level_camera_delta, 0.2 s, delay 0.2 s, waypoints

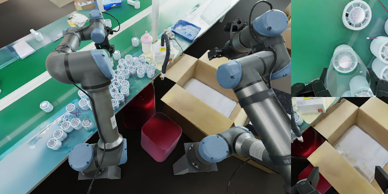R 351 548 540, -3 90 45, 100 0 6, 87. L -289 836 861, 0 100 0, 96 0 -28, 64. Camera 954, 0 86 51, 100 0 0

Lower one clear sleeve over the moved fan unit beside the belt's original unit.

L499514500501500500482
